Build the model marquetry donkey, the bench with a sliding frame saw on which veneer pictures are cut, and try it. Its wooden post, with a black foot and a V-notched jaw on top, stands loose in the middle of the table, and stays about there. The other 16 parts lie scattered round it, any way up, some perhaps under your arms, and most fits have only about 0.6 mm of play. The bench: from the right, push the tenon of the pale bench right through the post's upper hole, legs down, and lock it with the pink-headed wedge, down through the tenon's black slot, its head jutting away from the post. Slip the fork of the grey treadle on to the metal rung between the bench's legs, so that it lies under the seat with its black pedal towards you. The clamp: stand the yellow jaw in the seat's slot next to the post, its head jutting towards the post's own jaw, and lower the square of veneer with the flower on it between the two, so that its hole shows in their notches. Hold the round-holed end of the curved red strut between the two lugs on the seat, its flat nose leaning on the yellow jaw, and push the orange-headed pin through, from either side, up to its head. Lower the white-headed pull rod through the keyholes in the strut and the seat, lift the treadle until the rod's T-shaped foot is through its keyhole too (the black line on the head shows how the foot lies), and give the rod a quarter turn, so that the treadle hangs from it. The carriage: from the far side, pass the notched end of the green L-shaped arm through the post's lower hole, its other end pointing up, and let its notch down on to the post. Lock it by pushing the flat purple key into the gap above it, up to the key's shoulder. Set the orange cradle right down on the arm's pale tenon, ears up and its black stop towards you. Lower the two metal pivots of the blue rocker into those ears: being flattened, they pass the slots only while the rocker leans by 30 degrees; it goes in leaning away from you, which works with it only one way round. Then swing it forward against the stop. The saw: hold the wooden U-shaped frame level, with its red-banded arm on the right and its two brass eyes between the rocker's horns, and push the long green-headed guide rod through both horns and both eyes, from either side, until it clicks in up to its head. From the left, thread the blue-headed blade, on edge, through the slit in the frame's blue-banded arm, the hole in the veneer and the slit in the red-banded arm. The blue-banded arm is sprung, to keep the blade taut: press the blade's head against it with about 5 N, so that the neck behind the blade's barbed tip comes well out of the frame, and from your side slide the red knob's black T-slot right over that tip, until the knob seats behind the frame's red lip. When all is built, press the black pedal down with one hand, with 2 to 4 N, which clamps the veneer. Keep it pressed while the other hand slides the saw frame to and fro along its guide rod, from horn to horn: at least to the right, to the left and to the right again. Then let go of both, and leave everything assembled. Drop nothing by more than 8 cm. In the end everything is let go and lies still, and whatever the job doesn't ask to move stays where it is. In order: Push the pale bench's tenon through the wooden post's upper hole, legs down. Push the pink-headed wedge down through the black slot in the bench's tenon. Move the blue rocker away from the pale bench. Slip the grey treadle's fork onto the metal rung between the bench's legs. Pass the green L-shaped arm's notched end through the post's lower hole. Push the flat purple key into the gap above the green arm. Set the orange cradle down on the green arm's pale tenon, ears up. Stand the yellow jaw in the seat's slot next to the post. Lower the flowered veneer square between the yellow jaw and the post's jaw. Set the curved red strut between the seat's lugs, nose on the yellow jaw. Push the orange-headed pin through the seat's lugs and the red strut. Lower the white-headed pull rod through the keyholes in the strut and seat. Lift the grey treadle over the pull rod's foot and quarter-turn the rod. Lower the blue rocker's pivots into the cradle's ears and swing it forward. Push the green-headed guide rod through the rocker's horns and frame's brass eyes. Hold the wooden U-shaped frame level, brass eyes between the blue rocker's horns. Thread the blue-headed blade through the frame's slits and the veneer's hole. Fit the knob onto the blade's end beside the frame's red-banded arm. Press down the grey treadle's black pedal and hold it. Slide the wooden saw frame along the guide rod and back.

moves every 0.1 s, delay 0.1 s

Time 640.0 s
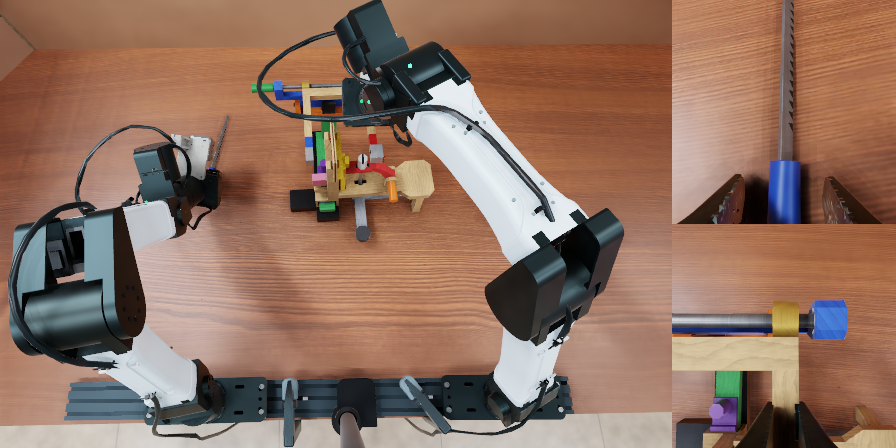C572 R514648351492587549600505507012 L434699343509576564598503482039

L500498502
L500499502
hold
hold
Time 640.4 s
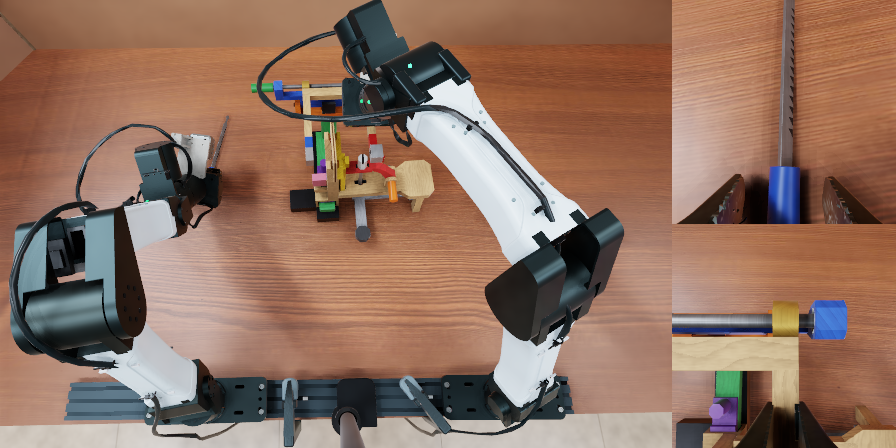C572 R514648351492587549600505507012 L434699343509576564598504483039

hold
L500500500500500500466
L500500500500500500466
L500500500500500500486
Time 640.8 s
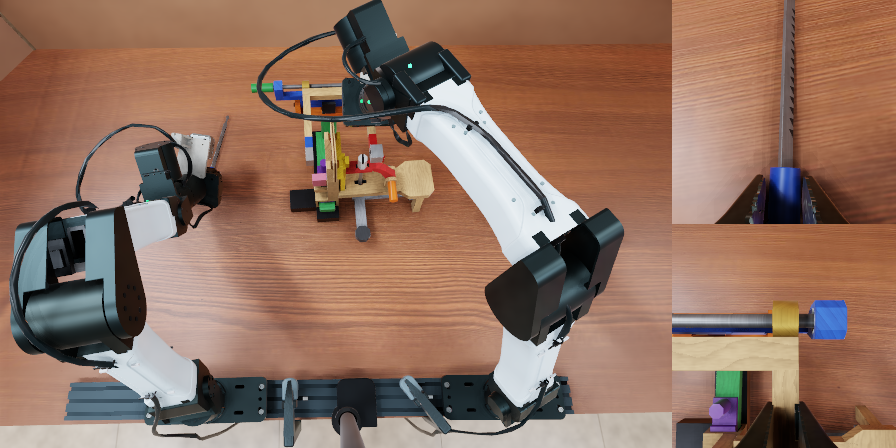C572 R514648351492587549600505507012 L434699343509576564598504483013

L500500500500500500493
L500500500500500500493
L500500500500500500493
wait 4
L500489500
L500478499
L501463498502504501490
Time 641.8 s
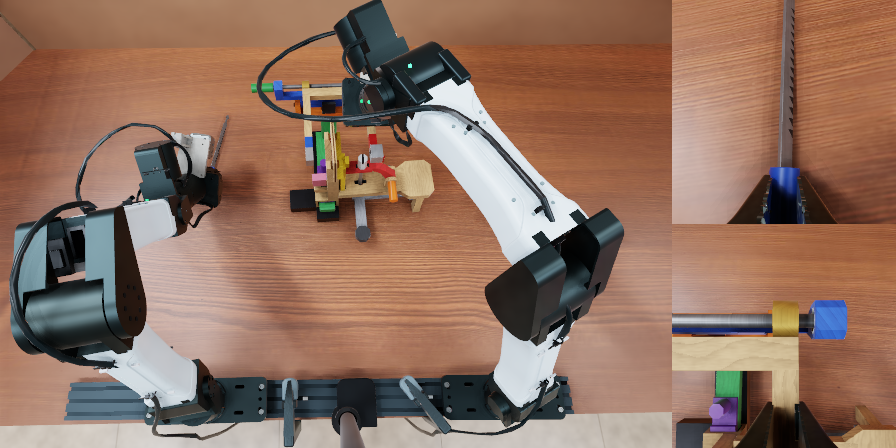C572 R514648351492587549600505507012 L434698343509577563598503483013

L502451496505509503490
L503448498511515506490
L505451499514520508490
L506461493513523509490
